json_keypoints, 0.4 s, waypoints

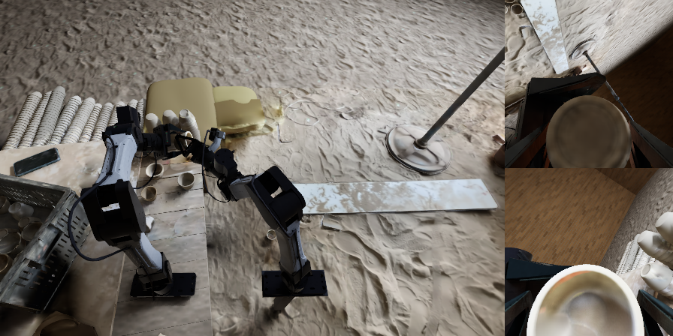R 407 151 738, 62 77 18, 49 -20 -85, 88. L 401 155 736, 42 -76 -50, 84 11 53, 63. Camera -187 -48 1427, 57 -3 -82, -2 -100 2
{"right": {"points": [332.7, 59.2, 716.8, 380.6, 161.7, 784.1, 433.2, 140.5, 692.1]}, "left": {"points": [350.9, 246.4, 795.7, 435.7, 159.8, 758.0, 366.4, 150.5, 714.0]}}

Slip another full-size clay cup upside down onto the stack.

{"right": {"points": [288.2, 12.2, 700.0, 335.3, 123.7, 751.6, 389.4, 88.5, 664.5]}, "left": {"points": [354.6, 298.8, 795.5, 434.8, 215.4, 744.1, 373.3, 226.6, 693.1]}}
